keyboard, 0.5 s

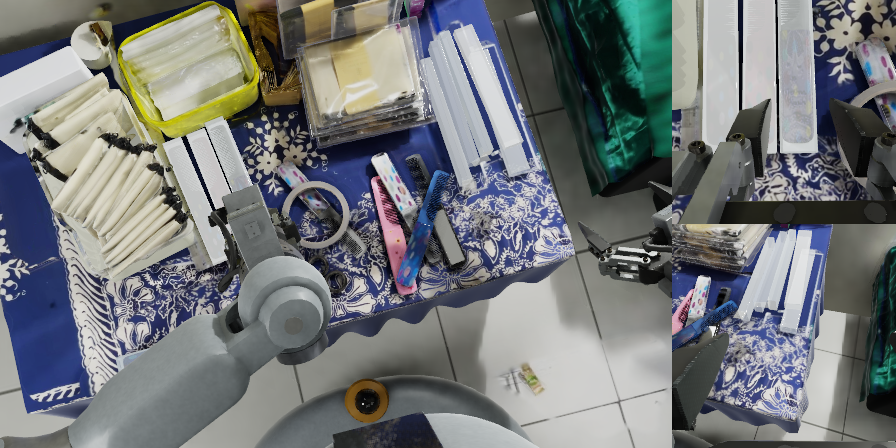R 328 963 217, -40 61 68, 87 2 49, 98. L -109 1098 227, -19 85 49, 93 -1 38, 41. Camera 1153, 0 98 20, 100 0 0

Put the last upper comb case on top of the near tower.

L> a1 f6 w3
